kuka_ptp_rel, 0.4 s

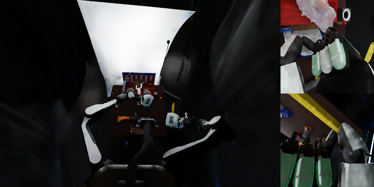R joints -72 -27 47 -41 58 -58, 290 -264 73, -37 10 -92, -36 -93 5, 6, tips 48 84 63, 47 52 70, 21 76 6, 35 74 -11, 48 72 -25. L joints 15 -96 93 135 -38 0, 527 -52 56, 30 20 -93, -11 -96 -24, 0, tips 31 -83 68, 31 -56 70, 20 -73 13, 36 -71 1, 49 -73 -16. Camera -101 -20 1123, 54 0 -84, 0 -100 1

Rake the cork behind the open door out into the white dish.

R: GRIP(0.0)
L: PTP_REL {A1 0.33, A2 2.39, A3 -1.40, A4 -0.99, A5 -0.52, A6 1.56}
